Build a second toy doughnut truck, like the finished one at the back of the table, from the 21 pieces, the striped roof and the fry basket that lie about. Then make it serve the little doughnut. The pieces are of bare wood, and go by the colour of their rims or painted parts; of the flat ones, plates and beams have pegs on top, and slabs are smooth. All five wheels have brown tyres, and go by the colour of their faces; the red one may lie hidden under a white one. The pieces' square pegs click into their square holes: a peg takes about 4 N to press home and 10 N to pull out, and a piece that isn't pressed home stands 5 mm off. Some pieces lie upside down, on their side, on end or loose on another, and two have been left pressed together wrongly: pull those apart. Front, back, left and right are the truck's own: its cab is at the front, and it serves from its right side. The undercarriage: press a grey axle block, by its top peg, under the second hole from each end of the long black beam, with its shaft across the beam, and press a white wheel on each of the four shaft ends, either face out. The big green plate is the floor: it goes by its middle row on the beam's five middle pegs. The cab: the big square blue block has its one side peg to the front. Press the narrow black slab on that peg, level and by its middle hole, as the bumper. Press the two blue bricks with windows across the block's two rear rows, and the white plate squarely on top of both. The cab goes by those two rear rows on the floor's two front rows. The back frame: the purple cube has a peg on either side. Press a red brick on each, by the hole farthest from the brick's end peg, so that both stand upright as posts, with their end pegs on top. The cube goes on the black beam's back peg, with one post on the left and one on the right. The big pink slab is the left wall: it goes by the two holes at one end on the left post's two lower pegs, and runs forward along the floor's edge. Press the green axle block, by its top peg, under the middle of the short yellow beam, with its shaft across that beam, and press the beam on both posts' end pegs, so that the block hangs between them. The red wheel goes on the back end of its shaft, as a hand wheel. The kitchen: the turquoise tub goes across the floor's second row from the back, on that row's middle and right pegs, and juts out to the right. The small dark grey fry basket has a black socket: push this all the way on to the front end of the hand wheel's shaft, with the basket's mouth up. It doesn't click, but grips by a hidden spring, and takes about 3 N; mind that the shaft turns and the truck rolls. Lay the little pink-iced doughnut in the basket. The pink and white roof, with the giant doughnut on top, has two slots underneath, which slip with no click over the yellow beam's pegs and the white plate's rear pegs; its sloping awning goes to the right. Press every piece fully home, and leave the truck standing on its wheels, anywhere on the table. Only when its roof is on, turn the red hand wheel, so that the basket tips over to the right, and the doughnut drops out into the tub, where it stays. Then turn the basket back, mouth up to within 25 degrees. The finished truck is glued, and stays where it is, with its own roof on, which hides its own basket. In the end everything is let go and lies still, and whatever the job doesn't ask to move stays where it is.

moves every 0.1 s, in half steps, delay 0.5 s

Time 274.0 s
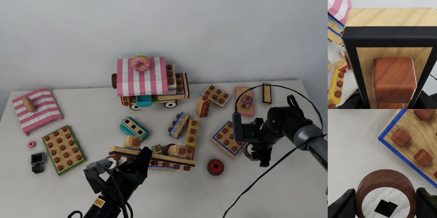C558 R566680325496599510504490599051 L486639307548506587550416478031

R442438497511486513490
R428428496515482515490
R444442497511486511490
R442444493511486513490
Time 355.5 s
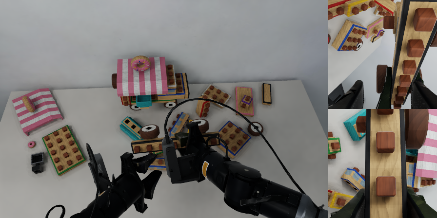C558 R508645314456560567482421559031 L493644300556541572479423560042

R506508502500500494490 L503514490
R506508502502500494490 L503514490
R506508502502500494490 L502514492
R508508502500500494490 L502510492
R508506502 L502508494
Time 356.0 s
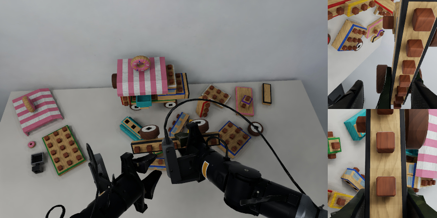C558 R508645314456560567482421559031 L493644300556541572479423560042

R506506502500500494490 L502506496
R506506502 L502504496
R506506502 L502504496
R506506502 L502504496
R519498511500506498490 L502504496
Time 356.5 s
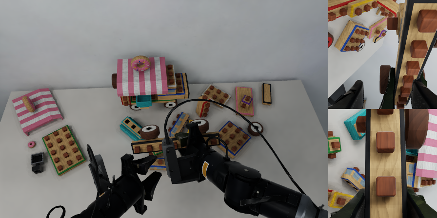C558 R508646314456560567482421559031 L493646300556542571480423561042

R533490520500514500490 L502504496
R554474531502522506490 L502504496
R570460538501530510490 L502504498
R560464531502526508490
R557468525502524508490 L500488508506504500500
R555468523502522508490 L497472518514504503500
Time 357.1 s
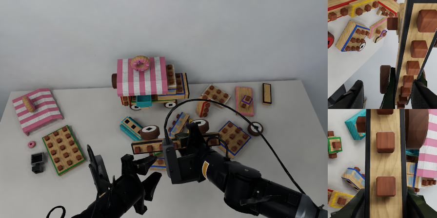C558 R509646315457561567483422560031 L493646300556542571480423561042

R549470521502520506490 L488450531524504505500
R541474516502516504490 L480430545534502510500
R529480512502512502490 L482432541532500508500
R512492505502502500490 L480428541535500512500
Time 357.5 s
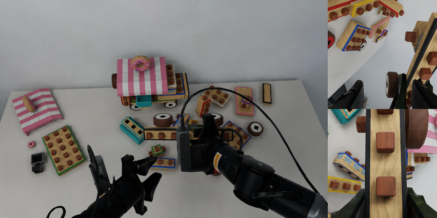C558 R517641319463558572494421561031 L493646299557542571481423561042

R498502498502496498490 L476424541537500514500
R496502498502494498490 L478434535531502512500
R479516489504484494490 L474430535533500516500
R463528480506474492490 L468424536537500518500
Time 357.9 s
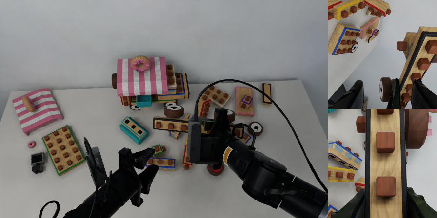C558 R522638322467557575502421561031 L491638305556534575486414549042

R467524484504476492490 L474436529531500516500
R463526480507474490490 L479440521529504518500
R459530478507472490490 L485444513529508522500
R459536474505472490490 L504466494519520523500
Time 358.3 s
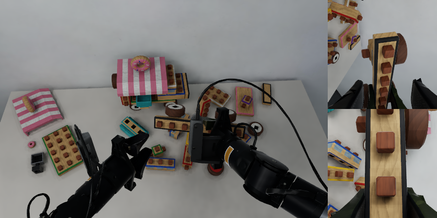C558 R521639321465557575502421561031 L487631310555526580491407537042

R463534474505474490490 L525488473509532523500
R471526480504478492490 L528498469503534522500
R477520485504482492490 L517496473505530522500
R486512491504488494490 L492478498515514519500
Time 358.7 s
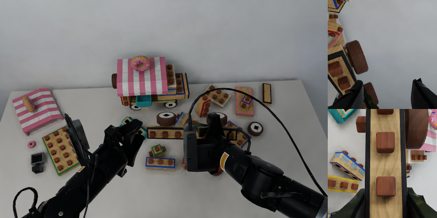C558 R515643317456556570491420559031 L484622314555519582503402521042

R492508496502492494490 L473462517523502515500
R496506498502494496490 L469458524524494509500
R498506498502496496490 L471460522520492507500
R498504500 L486468493512502503500
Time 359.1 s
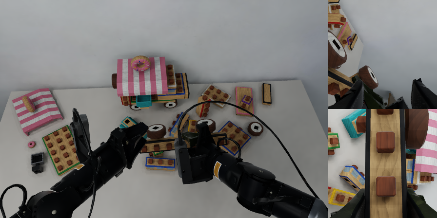C558 R511647314451557566483419557031 L487623309564526572521404517042

R500506500 L500472468506512500500
R500506500 L503468442504520498500
R500506500 L502468426504522496500
R500504500 L500468422504522496500
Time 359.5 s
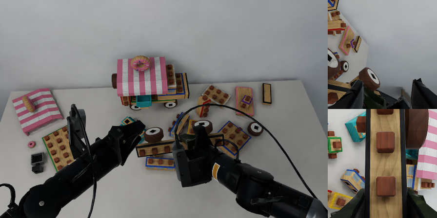C558 R510647314450557565481419556031 L484620311563524574526404509042

R500504500 L496466422505518490500
R500504500 L494464422505518484500
R500504500 L492462421505516480500
R500506500 L500468426495516474500
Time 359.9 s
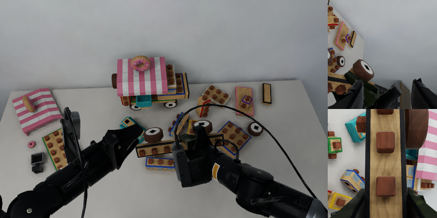C558 R510647314450557565481419556031 L484615304569521569525403504042

R500504500 L508474428486518467500
R500504500 L515488441476518465500
L520496455470516466500
L520502467466512468500
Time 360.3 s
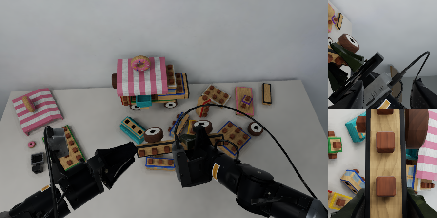C558 R510647314450557565481419556031 L483608289578512561517401497042

L517504473462510468500
L500500502468494470500
L487494527472482470500
L465488554481466475500
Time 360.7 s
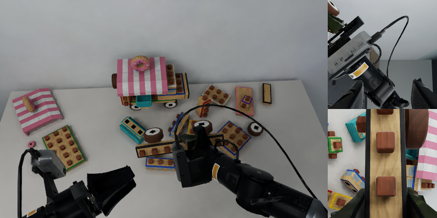C558 R510647314450557565481419556031 L486606279586505551502400506042

L450484569489458477500
L440488573489454479500
L438494569487454479500
L464518542479470481500
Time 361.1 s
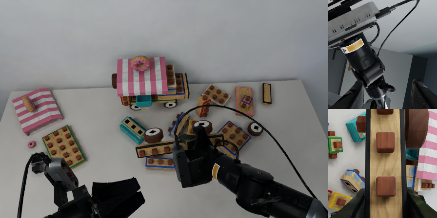C558 R510647314450557565481419556031 L488607276587501549487404524042

L489540519467486480500
L518560509459496488500
L534570508456500494500
L534560510466500500500
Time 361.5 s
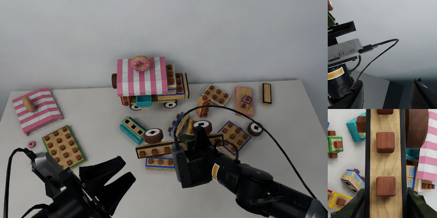C558 R510648314450557565480419555031 L479606287572496569469409527042

L535562522474494509500
L540564532477490517500
L542568536479488521500
L542562544483486521500
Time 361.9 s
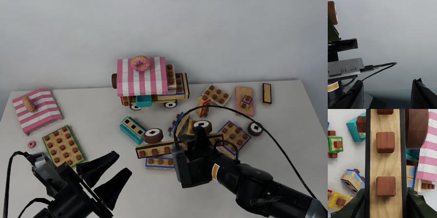C558 R510648314450557565480419555031 L481613288571503571461418542042

L539558548489484523500
L537554550491484524500
L531548548495486524500
L526540541497488520500
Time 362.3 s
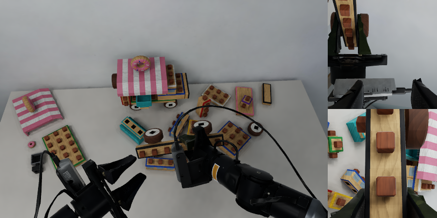C558 R510648314450557565480419555031 L487625292568520571467422553042

L518534537497488518500
L514526531499490514500
L509514524501492510500
L507510522502494506500
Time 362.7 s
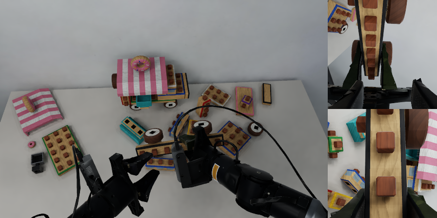C558 R510648314450557565480419555031 L493636298559534573474422557042

L507506524502494504500
L507506524502494504500
L507504524502494504500
L505502520502496502500
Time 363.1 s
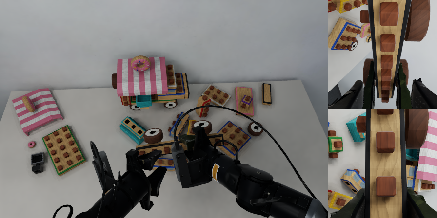C558 R510648314450557565480419555031 L496642302553541574479421558042

L507500522
L507500524
L507498518
L507496512
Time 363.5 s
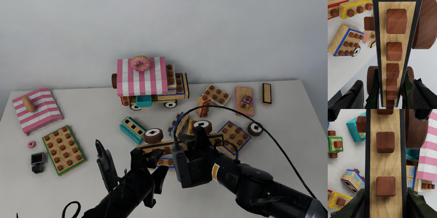C558 R510648314450557565480419555031 L497644304551543575481421559042

L508496508
L506496508
L506496508
L506496508
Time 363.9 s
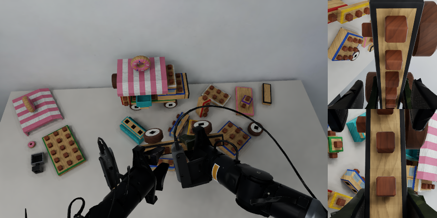C558 R510648314450557565480419555031 L498645306550543576480421558042

L506496508
L506496508
L506496508
L504496508
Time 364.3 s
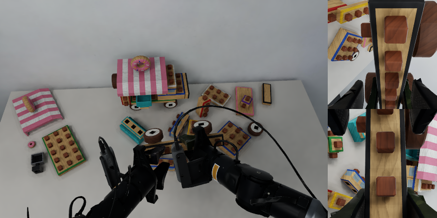C558 R510648314450557565480419555031 L498645306550543575480421558042

L504496506
L502496506
L504496506
L504496504
L504498504
L502498504
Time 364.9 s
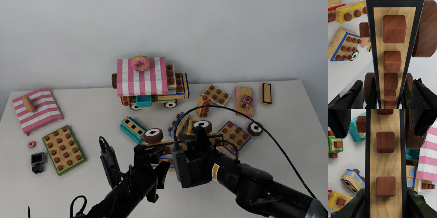C558 R510648314450557565480419555031 L498645306550543576480421558042

L502498504
L502498504
L502498504
L502498504
L502498504
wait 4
L504504504
L508506508
L513510517502500498500
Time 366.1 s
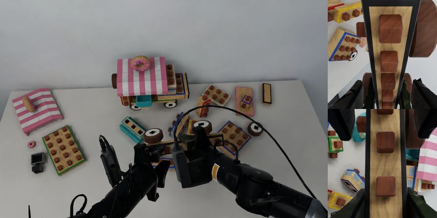C558 R510648314450557565480419555031 L498645307550542576480421558042

L517512523502500496500
L513508519
L511506517
L511506515
L511506517
L507504510
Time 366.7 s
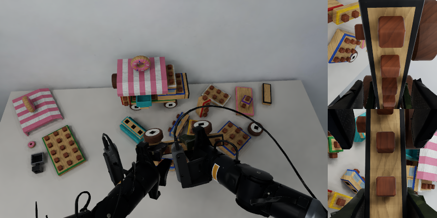C558 R510648314450557565480419555031 L500647310550542576480420557042

L505504510
L507504510
L507504510
L505502510
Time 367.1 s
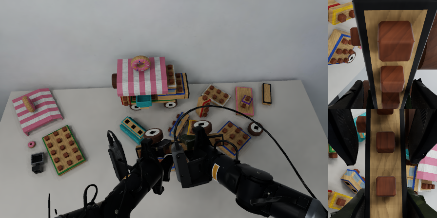C558 R510648314450557565480419555031 L502648312550541576480420557042

L504502508
L504502506
hold
L500500502500498496460
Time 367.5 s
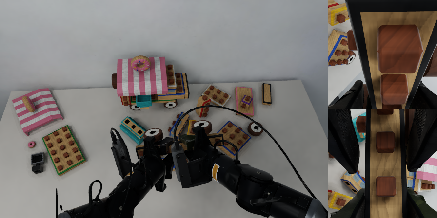C558 R510648314450557565480419555031 L503649314550541576480420557042

L498498502500498496460
L498500500500498498470
L498500498500500498470
L498500498500498498470
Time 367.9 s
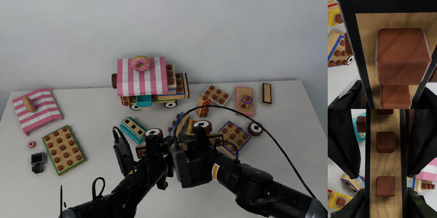C558 R510648314450557565480419555031 L504649315550541576480420557042

hold
hold
L496500500
L496500500
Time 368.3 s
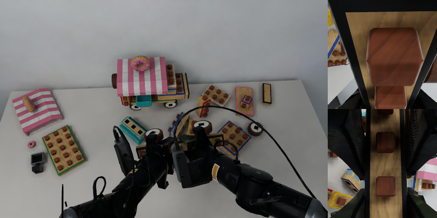C558 R511648314450557565480419555031 L504649315550541576479420556031

hold
hold
hold
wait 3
R500500500500500500515
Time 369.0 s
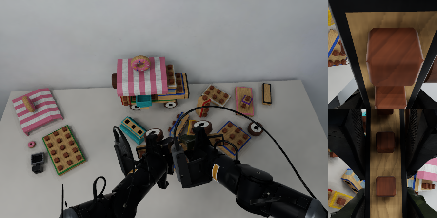C558 R511648314450557565479419555031 L504649315550540576479420556031

R500500500500500500515
R500500500500500500513
L500494502
R504504500 L502492502
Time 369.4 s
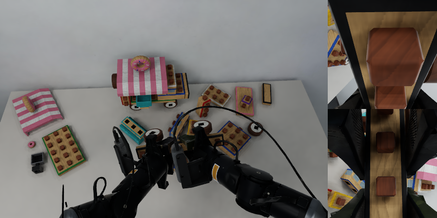C558 R511648314450557565479419555032 L504649315550540577479420556031

R502504500 L502492502
R502504500 L502492502
R504504500 L502492502
R504504500 L502492502
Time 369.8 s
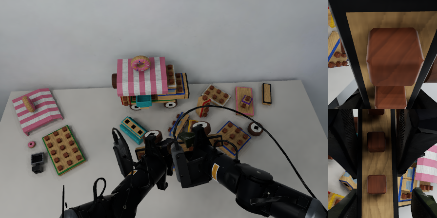C558 R510647314449556565480419555045 L504650315550541576478421557031

R502504500 L502492502
R506502496 L502492502
R513500491 L502492502
R517492483 L502492502
R523486475 L502492502
R525488475500502494500 L502494500
R525490477498502494500 L502496500
R523496483498502494500 L502496500
R519500487498500492500 L502496500
R524486491502504496500 L502496500
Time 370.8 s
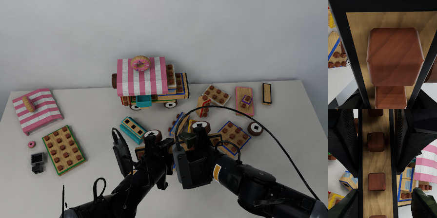C558 R511645312448556565481418554045 L503650315549541577478421557031

R532470496506506500500 L502496500
R544448496508512504500 L502496500
R552436497510514507500 L502496500
R556434497510514507500 L502496500
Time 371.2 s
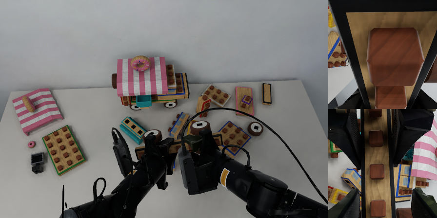C558 R513642309448556565481418555045 L503650315549541577478421557031

R560438497508516508500 L502496500
R564440495506518508500 L502496500
R566442496506518508500 L502496500
R550464497502514504500 L502496500
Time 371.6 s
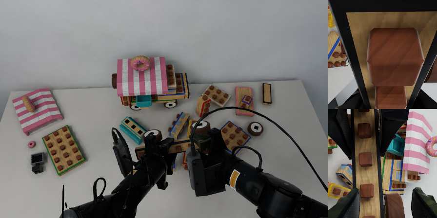C558 R518634308449551569486416552045 L503650315549541577478421557031

R552466505498520504500 L502496500
R559462513494526506500 L502496500
R565458516494530508500 L502496500
R544470532492528506500 L503486518500498496490
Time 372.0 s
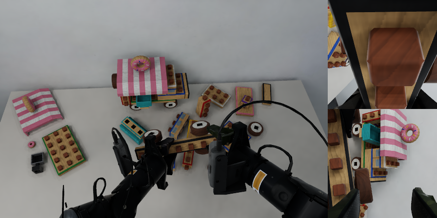C558 R526622307450543576497412548045 L503650315549541577478420556031

R519488549490524503500 L504474536502496494490
R497508548490516499500 L499460558505490490490
R478532541490506495500 L492454570505488490490
R468538534494498494500 L488452575505486488490
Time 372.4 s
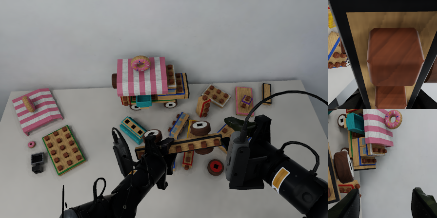C558 R534613309457540581509412547045 L503650315549541577478420556031

R479526523 L493468552502492492490
R485524517 L489468551508494498490
R489524515496500494500 L487464555512496503490
R487528515496498494500 L482454567518494507490
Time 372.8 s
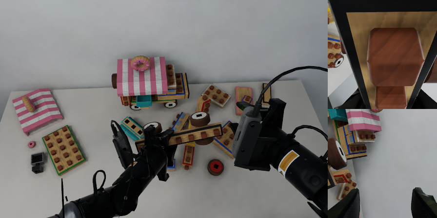C558 R534612314463542583514414549045 L503645323547537580473420554031

R491526514496500494500 L487464551514496505490
R499504518496506500500 L488464543519500515490
R507486526496512504500 L488464543525502525490
R516462539493522512512 L490466538528506534490
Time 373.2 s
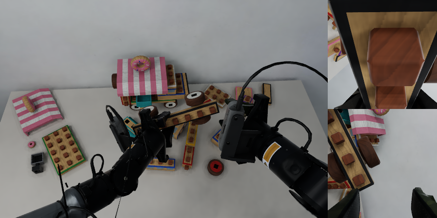C558 R530614318462543582512414550045 L501639332544533584468419549031

R524448545491530518512 L492468532530506534490
R524460537489528515506 L495476520525506527490
R526468539487530517510 L497476518524506529490
R528470544485534519510 L495472520528504532490
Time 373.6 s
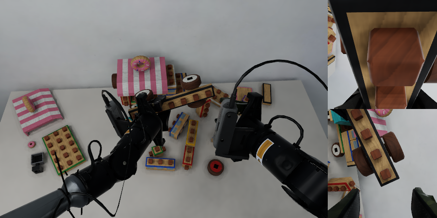C558 R529614320462543582514415550045 L498633340540527587472413540031

R529480548483538525510 L495466522532504536490
R532490546481538527506 L495464522536504538490
R532510544477538527500 L495462522536504538490
R530524542475536527500 L495462522536504538490
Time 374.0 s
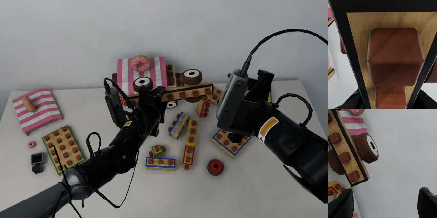C558 R531602327470540586533419549063 L497630344541522589492404528031

R526540537475536527500 L497462520536504538490
R524552535475534527500 L499462518536504538490
R526556533475536527500 L499460516536504538490
R528558532474536529500 L501460516538504538490
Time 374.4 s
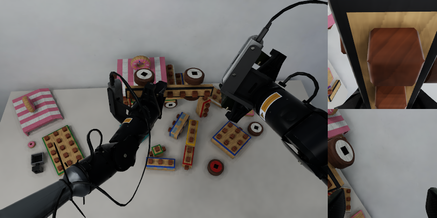C558 R533598334479542588552429547071 L497627346541517590511402514031

R528558530474538529500 L501460514538504538490
R528558530475538527500 L501462514538504536490
R531560528477538527500 L503462512538504536490
R533560526477538525500 L503462510538504536490
